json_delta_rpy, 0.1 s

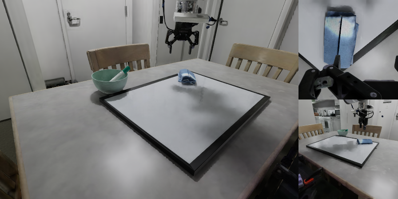R 719 -104 143, 0 -1 -100, 64 77 -1, 88. Camera 199 519 319, 67 -57 -48, -63 -78 5

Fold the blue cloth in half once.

{"arm": {"position": {"x": 0.5, "y": -0.1, "z": 0.0}}}
